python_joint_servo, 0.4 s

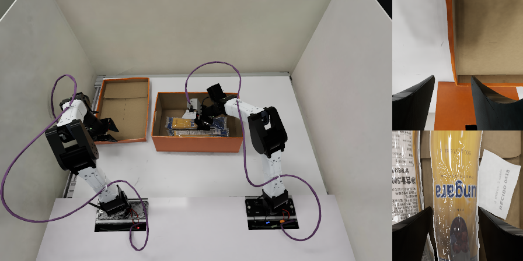R joints 26 124 89 -26 -39 -52, 402 -13 37, 6 73 -68, 100 -4 4, 64. L joints 22 106 80 -67 8 -69, 315 375 77, 0 -15 -99, 100 4 0, 50. Camera -165 4 933, 51 -1 -86, -2 -100 0
right.servo_j([0.455, 2.168, 1.549, -0.462, -0.684, -0.912])
right.gripper.move(0.064)
left.servo_j([0.389, 1.844, 1.405, -1.165, 0.139, -1.207])
left.gripper.move(0.050)

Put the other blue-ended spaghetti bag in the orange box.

right.servo_j([0.458, 2.093, 1.798, -0.838, -0.691, -0.901])
right.gripper.move(0.065)
